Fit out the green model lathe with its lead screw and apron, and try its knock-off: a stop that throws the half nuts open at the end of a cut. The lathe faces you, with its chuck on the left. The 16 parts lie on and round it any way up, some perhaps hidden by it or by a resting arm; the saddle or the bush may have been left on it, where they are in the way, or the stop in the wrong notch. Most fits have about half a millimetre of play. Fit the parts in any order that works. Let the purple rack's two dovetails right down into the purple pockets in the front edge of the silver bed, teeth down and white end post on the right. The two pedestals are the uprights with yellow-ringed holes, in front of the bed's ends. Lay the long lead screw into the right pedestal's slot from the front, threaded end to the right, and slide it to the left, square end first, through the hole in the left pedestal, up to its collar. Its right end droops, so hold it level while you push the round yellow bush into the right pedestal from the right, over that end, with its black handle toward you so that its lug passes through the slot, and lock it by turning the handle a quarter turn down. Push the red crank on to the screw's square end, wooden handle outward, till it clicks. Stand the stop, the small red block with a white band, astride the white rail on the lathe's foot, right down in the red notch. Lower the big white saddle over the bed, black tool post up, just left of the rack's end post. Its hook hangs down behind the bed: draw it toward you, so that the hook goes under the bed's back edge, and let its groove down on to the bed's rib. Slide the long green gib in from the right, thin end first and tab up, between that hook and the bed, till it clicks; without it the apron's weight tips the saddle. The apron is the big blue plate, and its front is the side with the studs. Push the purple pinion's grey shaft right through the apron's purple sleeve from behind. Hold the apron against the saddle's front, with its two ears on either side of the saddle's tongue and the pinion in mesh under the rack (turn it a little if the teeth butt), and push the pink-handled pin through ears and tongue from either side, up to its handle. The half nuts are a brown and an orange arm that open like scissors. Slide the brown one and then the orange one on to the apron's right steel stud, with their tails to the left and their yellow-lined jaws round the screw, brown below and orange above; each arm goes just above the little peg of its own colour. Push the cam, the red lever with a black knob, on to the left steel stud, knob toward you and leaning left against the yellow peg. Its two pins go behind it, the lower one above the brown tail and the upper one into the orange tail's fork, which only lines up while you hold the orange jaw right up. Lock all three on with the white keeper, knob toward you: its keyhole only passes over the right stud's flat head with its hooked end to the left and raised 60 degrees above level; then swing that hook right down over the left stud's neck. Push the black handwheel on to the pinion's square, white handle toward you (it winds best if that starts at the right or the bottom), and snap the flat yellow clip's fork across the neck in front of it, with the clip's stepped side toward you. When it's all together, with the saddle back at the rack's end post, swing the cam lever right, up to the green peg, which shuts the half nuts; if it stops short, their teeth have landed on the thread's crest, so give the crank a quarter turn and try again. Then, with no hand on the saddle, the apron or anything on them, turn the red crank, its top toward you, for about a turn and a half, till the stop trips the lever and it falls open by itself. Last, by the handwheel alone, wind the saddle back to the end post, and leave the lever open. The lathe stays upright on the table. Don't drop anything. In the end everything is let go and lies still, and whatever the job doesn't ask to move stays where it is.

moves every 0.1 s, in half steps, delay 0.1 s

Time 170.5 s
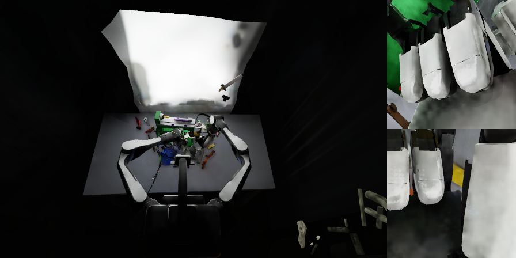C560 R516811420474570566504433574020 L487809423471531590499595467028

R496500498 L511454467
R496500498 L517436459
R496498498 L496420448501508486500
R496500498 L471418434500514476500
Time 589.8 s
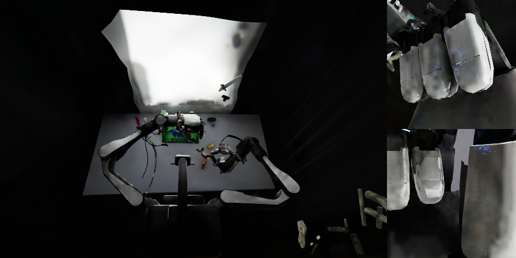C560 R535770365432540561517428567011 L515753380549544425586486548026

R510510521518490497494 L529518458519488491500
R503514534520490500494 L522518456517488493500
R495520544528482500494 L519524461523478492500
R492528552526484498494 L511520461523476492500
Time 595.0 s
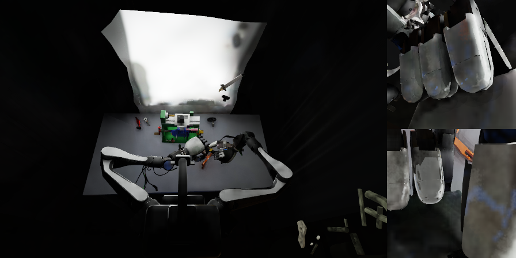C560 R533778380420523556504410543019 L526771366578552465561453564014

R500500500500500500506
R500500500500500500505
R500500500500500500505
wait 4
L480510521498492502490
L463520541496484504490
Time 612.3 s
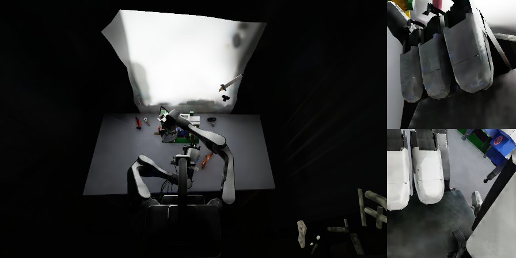C560 R465785423513557581516418555088 L497808389510579560542442570044

R502498494508488497500 L450500470490500521523
R505496486515476493500 L440502469490500529520
R503498484513480493500 L454502476492500521515
R504498480513478493500 L450506478490498523523
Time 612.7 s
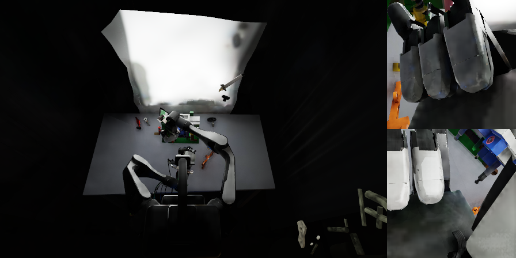C560 R467784422507550586508413549088 L487809383496583555550454573060

R504496478517470493500 L438506477490498529520
R503498482510478495500 L455504482492500519515
R506500478512478495500 L449508486492500523521
R504496474519472493500 L439510485490500531518
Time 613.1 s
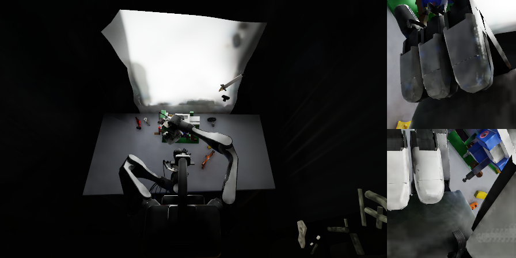C560 R467782420495541591496409540089 L478810380481584551557467576078

R502498476510480497500 L455508490492500521514
R502498474510478497496 L450512494492498523509
R504494472517470493500 L438514495492498531506
R504500478510480495500 L456510499492498521505
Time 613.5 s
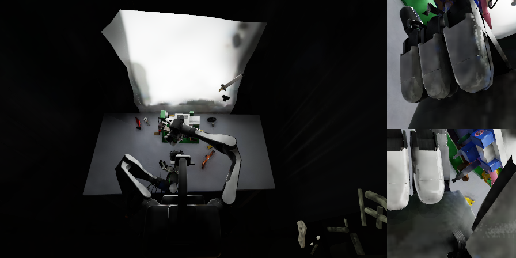C560 R468781416479531593487405529089 L468812378464581546561483578087

R504500474510480497500 L450516502492498523500
R504496470516472495500 L441518507492500529500
R504498472510478497500 L451514506494500524500
R504498470510480495494 L445518510492496525500
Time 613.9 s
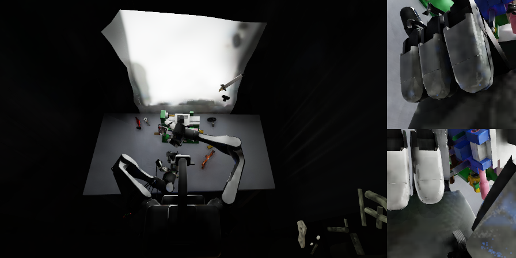C560 R469780411467525591480404519089 L458816378451577540561498579088

R502494468517472493494 L441522515492498529500
R502498472512478497500 L453518514494498522500
R506500468512478497494 L473508508499498510500
R507496462517470493495 L494502504
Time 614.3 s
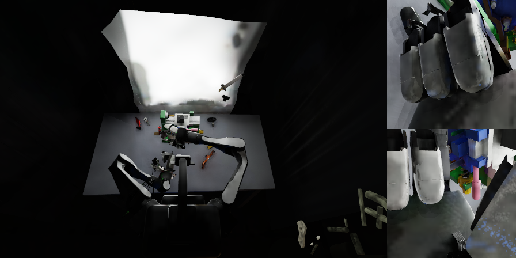C560 R469779407453516587475403505083 L450818380440571537560509580088

R508496454519466491492
R508496452519466491494
R510498451519466491493
R510498451519466491495
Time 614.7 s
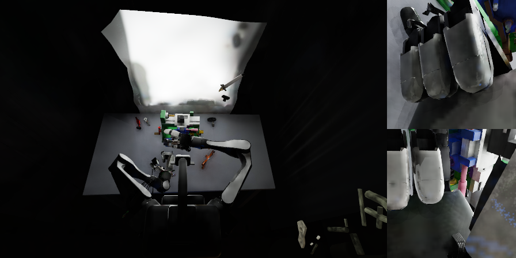C560 R471777399435508575469406484075 L450818381440571537560509580088

R512500449517466491493
R512500449519466491494
R514500451519468489492
R516502451519468489495
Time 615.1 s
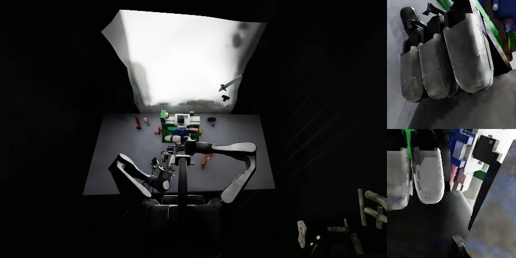C560 R473777390419505559469412463067 L450818381440571537560509580088

R508502469510480495500
R510504473508484495495
R510504473511480491495
R508504471511480493500
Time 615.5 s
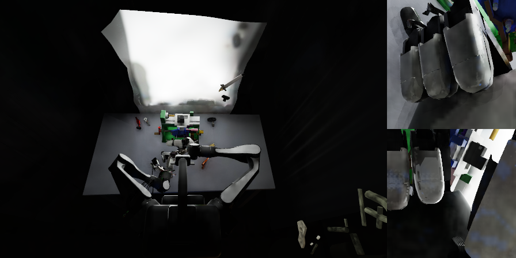C560 R475777384411505546470418451062 L450818381440571537560509580088

R505502482506488496500
R505504484504490496495
R505504484506490494495
R507504483506488494500
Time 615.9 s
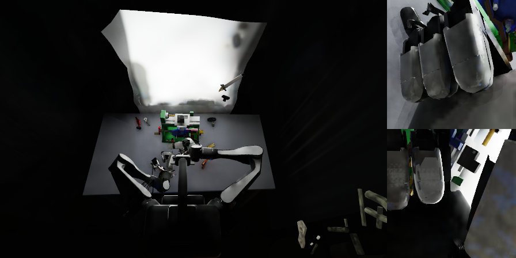C560 R476778382408506539472422445058 L450819381440571537560509580088

R508504481506488494500
R507504483506488494500
R505504484506490496500
R503502490
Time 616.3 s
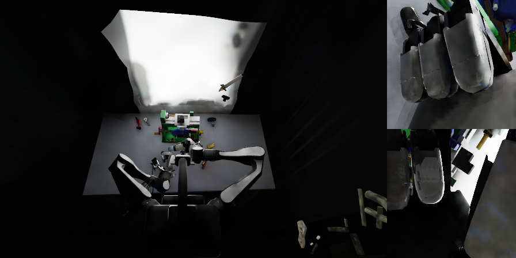C560 R477778379406507533473426439057 L450819381440571537560509580088

R500502494
hold
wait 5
R507504487509488493495
R516508473517476485495
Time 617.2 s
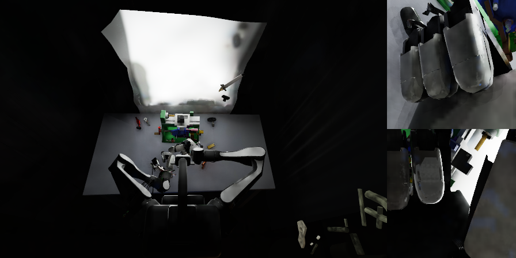C560 R478778378405508529474428435056 L450818381440571537560509580088

R523510468519472483492
R527512468519472483494
R526512472519474483492
R528512474520474481495
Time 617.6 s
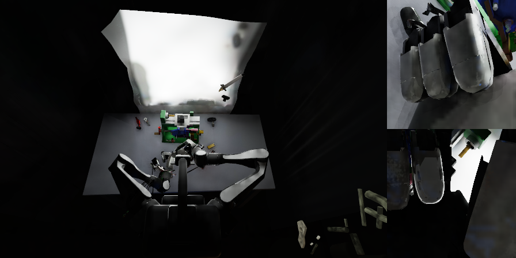C560 R482781372402518511481442421047 L450818381440571537560509580088

R528514476522474482493
R528514478522474482495
R530516480520474479493
R531514482520476479494
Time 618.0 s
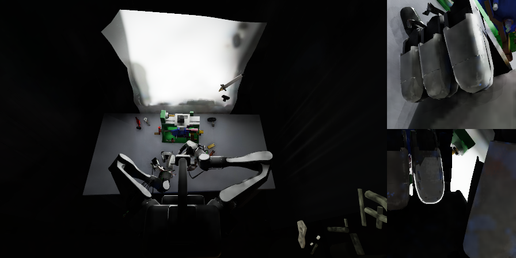C560 R488784367405531495490458410040 L450818381440571537560509580088

R531514486522478480492
R533516489522476478495
R533516491520476477495
R533516495520478477500
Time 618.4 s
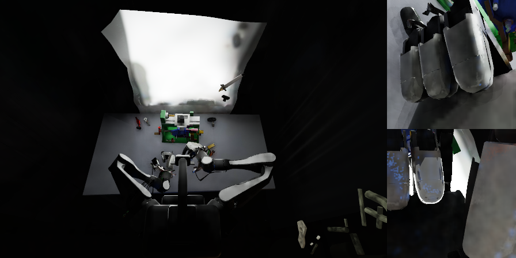C560 R494787365413548486501473404033 L450818381440571537560509580088

R532516497522478478500
R532516497520478477500
R534516497520478475500
R534514501520478475500
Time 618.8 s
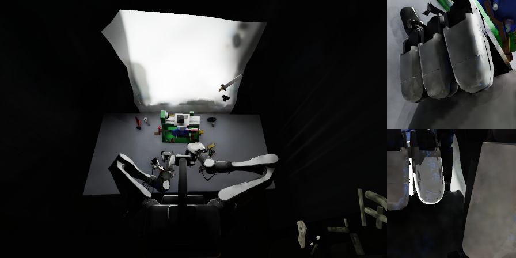C560 R500790365426564481514488402031 L450818381440571537560509580088

R534514503520478475500
R534514503520478475500
R534514505520480475500
R534514505520480475500
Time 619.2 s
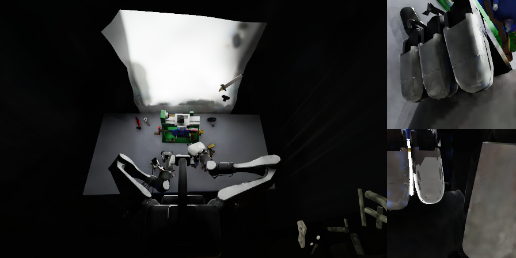C560 R507792366442579482529499404031 L450818381440571537560509580088

R532512504520478475500
R532512504520478475500
R533512509520478475500
R533512509518478473500
